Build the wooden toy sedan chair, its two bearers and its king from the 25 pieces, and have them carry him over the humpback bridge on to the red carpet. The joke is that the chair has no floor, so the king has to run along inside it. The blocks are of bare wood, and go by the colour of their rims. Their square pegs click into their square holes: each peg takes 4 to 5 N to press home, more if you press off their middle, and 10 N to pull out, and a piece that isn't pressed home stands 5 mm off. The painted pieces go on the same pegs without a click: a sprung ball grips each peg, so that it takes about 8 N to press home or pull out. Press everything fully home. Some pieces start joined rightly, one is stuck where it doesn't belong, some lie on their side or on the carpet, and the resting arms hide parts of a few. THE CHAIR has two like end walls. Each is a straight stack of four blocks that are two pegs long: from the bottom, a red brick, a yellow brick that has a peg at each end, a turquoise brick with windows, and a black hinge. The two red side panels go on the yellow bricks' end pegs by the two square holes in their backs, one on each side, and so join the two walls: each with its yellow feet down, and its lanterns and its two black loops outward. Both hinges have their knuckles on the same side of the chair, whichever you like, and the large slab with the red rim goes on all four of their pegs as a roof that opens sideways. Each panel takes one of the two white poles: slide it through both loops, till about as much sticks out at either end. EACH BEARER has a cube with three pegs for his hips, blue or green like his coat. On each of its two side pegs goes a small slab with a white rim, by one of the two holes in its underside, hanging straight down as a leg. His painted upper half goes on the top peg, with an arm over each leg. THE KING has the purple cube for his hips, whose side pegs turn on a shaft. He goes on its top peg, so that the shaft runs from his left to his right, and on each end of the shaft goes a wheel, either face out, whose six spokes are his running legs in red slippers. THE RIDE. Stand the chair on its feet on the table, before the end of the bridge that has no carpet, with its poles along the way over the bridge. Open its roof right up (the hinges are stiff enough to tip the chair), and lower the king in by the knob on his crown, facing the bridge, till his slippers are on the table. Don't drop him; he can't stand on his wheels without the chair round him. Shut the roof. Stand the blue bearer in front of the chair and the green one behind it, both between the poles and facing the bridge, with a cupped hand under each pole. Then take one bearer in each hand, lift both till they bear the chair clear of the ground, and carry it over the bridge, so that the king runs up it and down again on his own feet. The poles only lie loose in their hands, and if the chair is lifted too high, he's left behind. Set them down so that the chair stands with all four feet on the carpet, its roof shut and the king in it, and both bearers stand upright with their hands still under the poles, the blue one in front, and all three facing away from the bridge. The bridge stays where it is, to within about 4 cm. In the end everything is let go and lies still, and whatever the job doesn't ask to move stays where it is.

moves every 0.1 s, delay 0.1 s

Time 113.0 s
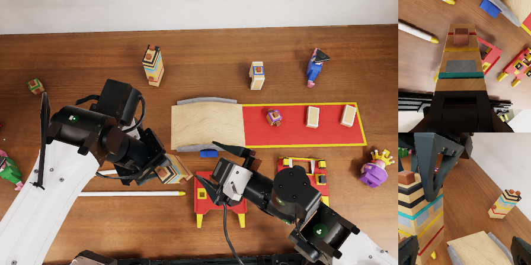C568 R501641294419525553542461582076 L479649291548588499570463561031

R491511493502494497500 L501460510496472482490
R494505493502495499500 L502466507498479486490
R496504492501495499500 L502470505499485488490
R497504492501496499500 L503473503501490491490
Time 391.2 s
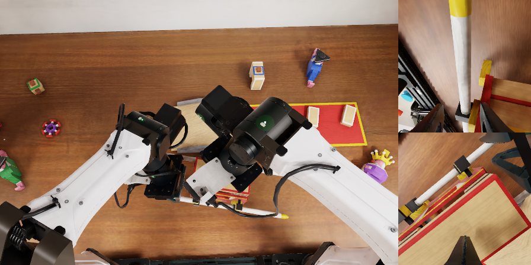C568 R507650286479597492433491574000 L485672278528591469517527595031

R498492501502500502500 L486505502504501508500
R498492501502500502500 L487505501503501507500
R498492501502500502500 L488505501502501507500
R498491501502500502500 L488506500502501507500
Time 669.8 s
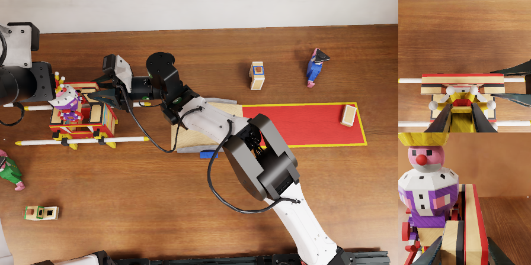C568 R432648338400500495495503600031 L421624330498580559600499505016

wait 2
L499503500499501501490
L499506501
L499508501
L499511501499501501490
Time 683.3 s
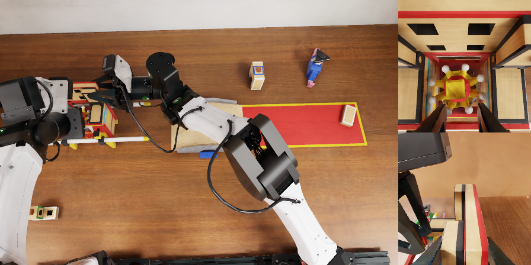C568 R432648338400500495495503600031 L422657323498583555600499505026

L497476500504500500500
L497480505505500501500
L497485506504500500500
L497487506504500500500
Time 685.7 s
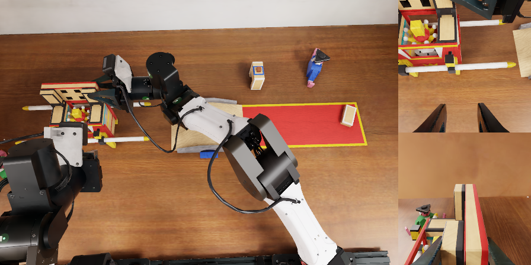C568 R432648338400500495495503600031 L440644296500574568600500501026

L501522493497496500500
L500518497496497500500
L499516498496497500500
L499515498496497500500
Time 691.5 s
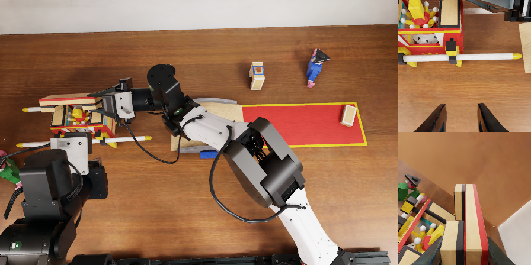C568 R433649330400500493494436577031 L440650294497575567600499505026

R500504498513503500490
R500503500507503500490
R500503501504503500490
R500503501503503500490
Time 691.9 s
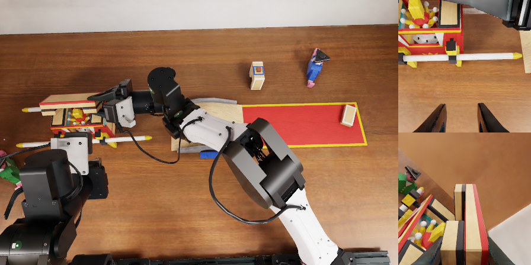C568 R433649328400500492495427568031 L440650294497575567600499505026

R500503501503503500490
R500502501502503500490
R500502501502503500490
R500503502502503500490
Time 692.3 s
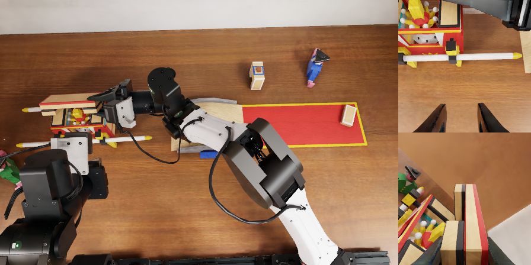C568 R433649328400500492495427568031 L440650294497575567600499505026

R500502502502503500490
R500502501502503500490
R500502501502503500490
R500502502502503500490
R500502502502503500490
R500502501502503500490
R500502501501502500519
R500501501501501500519
R500501501501501500516
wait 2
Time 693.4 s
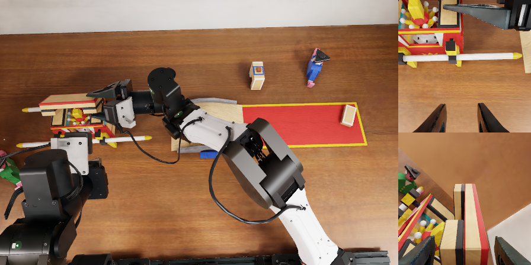C568 R433649328400500493495427568049 L440650294497575567600499505026

hold
R509501501
R517501501
R525501500
R531493503
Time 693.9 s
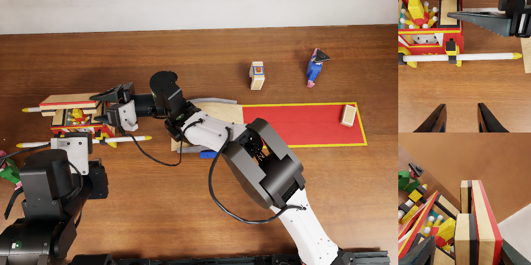C568 R435652328400501493495427568049 L440650294497575567600499505026

R530493503
R525491501
R515490499494498500500
R508489499486498499500
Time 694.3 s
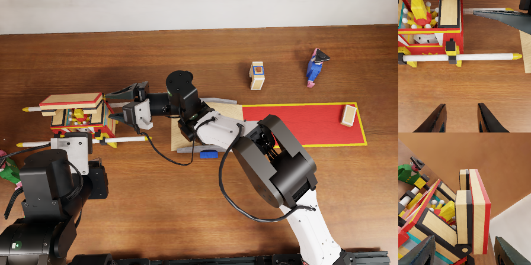C568 R443653330400501495496427568049 L440650294497575567600499505026

R505489501474498498500
R504490503465498497500
R504488505460499497500
R503483507458499497500
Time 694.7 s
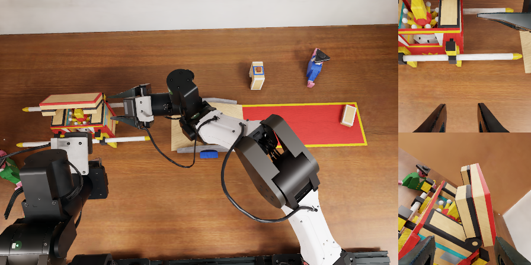C568 R443655330400505494493447585049 L440650294497575567600499505026

R501479509457499498536
R501476509457499499536
R501479508456499498517
R502484508455499497500
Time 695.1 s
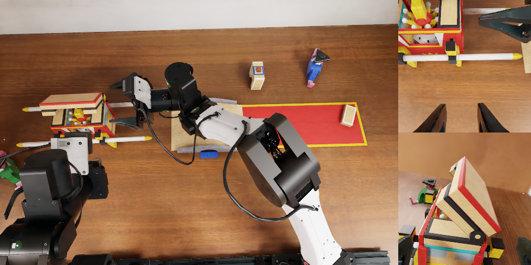C568 R443654332401508493492488599085 L440650294497575567600499505026

R501485508455499497500
R501487508456499497500
R501490507459499497500
R501495507461499497500
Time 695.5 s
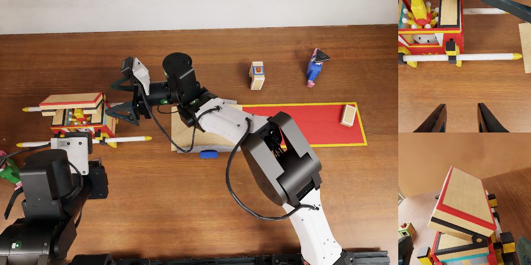C568 R443652335401509491494532595085 L440650294497575567600499505026

R501499506467499497500
R501502506472498497500
R501506506478498498500
R501508506482498498500
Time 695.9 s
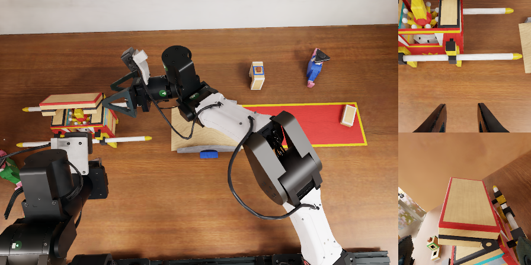C568 R443649335401508489496558581085 L440650294497575567600499505026

R501509505488499499500
R501507504492499499500
R501507504495499499500
R501507504497499500500
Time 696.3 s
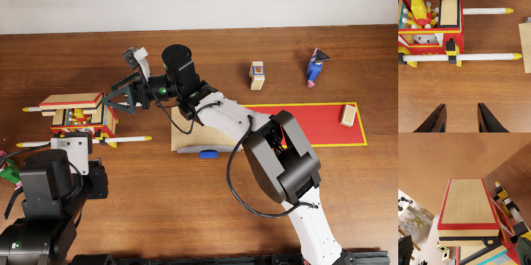C568 R443650336401508488497567574085 L440650294497575567600499505026

R501507504
R501507504
R501507504
R501507504
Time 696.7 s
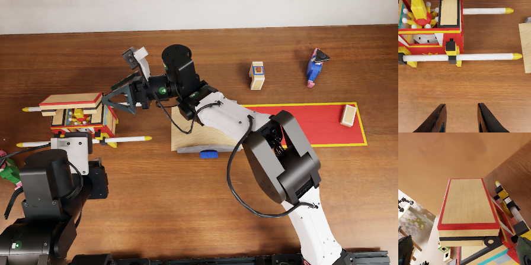C568 R443650336401508488497568573085 L440650294497575567600499505026

R501506503
R501502502
hold
R500497500
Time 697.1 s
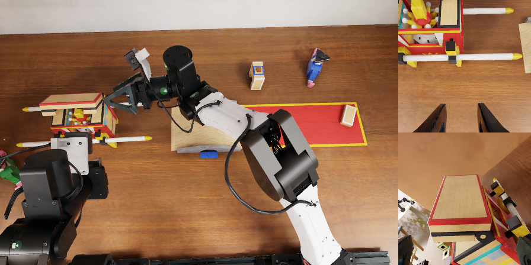C568 R443652337401508487497569572085 L440650294497575567600499505026

R500497500
R499497500
R500498501
R500497501
R500498501
R500498501
R500498501
R491497499502499500500
R484497498503498500500
R484498496503498500500
R484502494503498500500
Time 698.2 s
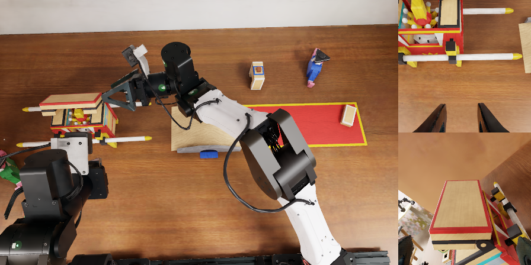C568 R442650338401508487496568573085 L440650294497575567600499505026

R482504491
R481505490
R484504491
R486503494
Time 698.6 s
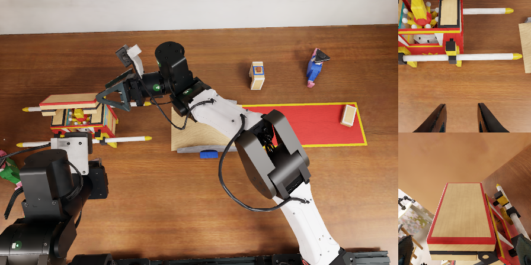C568 R439650337401507485494567574085 L440650294497575567600499505026

R486503495
R486504495
R486504494
R487504494
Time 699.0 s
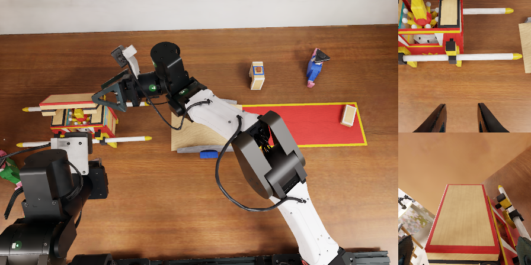C568 R436650337401507485493567574085 L440650294497575567600499505026

R489504494
R491504495
R492504495
R493504495
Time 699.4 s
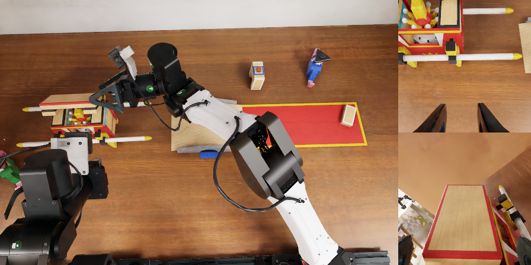C568 R435651337401507485493567574085 L440650294497575567600499505026

R493503495
R493503495
R493503495
R493503495
R493503495
R494503495
R496502497
R498502500
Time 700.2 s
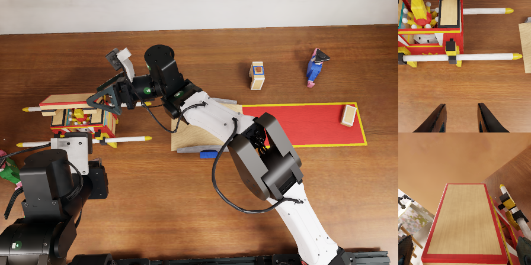C568 R434651335401508485494567574085 L440650294497575567600499505026

R500502501
hold
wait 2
R500501501500500500460
R500501500500500500460
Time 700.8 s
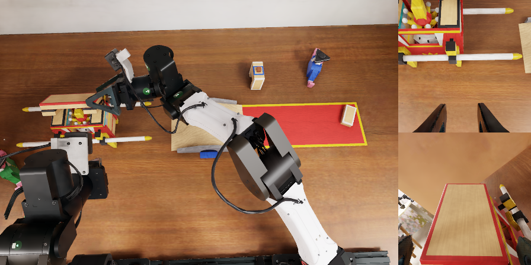C568 R433651335401508485494567574075 L440650294497575567600499505026

R500501500500500500460
R500501500500500500460
R500501500500500500460
R500501500500500500460
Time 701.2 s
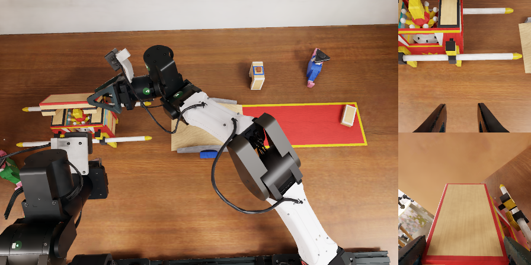C568 R433651335401508485494567574063 L440650294497575567600499505026

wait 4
R500504498508500500490
R500506496516500500490
R500507495519501500490
R501507495519501500490
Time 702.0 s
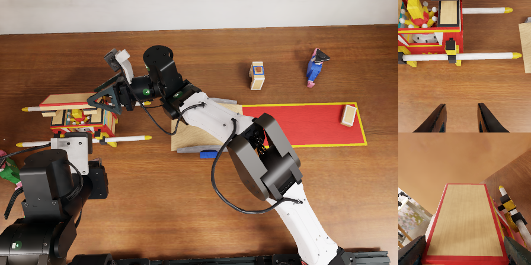C568 R433651335402508485493561579063 L440650294497575567600499505026

R502508495517502499490
R502508495516502499490
R502508495516503499490
R502509495516503499490
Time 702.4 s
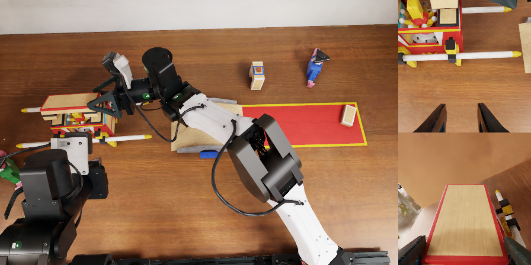C568 R433651334402509485491546588063 L440650294497575567600499505026

R502509496515503499490
R502509496515503499490
R502509496515503499490
R502510496514503498490
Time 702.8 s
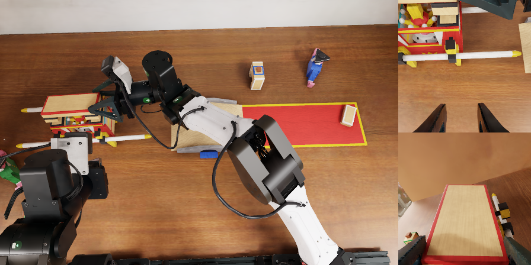C568 R433651333401509487490532594063 L440650294497575567600499505026

R502510496514503498490
R502510496514503498490
R502510496514503498490
R502510496514504498490
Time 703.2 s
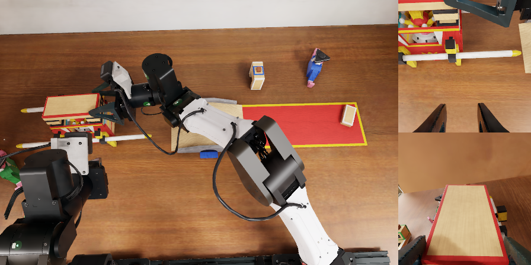C568 R433652332401510488489517598063 L440650294497575567600499505026

R503511496514504498490
R502511496513504498490
R502507498509503499490
R502502499506503499490
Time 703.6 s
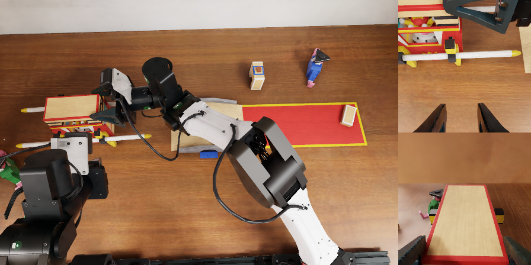C568 R433653331401510490490502599063 L440650294497575567600499505026

R502502499503503499490
R502502499502503499490
R502502499502503499490
R502502499502503499490
R502502499502503499490
R503502499502503498490
R502502499502502498490
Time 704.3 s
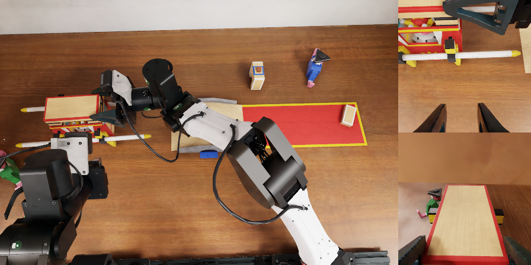C568 R433653330401510491490500600063 L440650294497575567600499505026

R502502500
R502502501
R502502501
R502502501
R502502501
R502502501
R502502501
